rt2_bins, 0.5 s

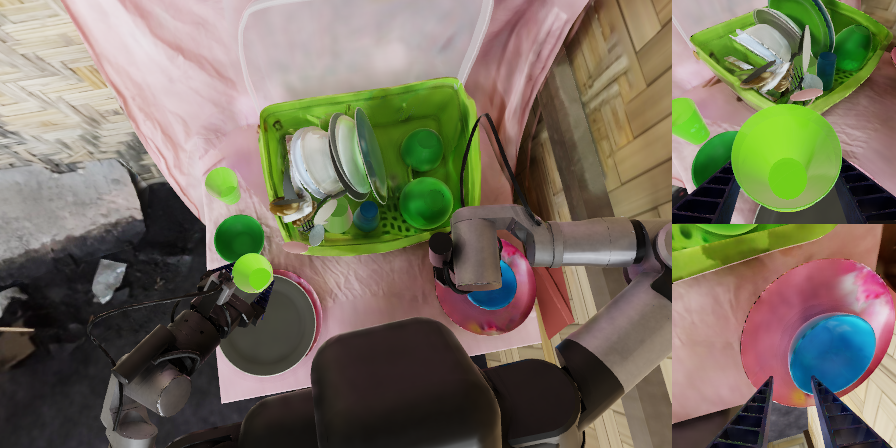R 200 -276 142, -4 -20 -98, -16 -96 21, 40. L 306 148 182, 59 -66 -47, -74 -67 1, 75. Camera 150 17 1076, 24 -5 -97, -22 -98 0

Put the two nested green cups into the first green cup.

0 128 128 128 128 128 128 156 172 148 137 128 128 151 172
